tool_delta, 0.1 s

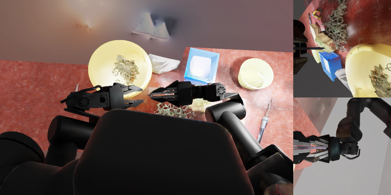R 26 706 236, -99 -10 -12, -8 -34 94, 7. L -30 725 242, 78 56 27, -7 -35 93, 29. Camera 900, 0 95 31, 100 0 0

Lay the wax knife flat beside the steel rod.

R502503500500500499493 L499499500500500500501
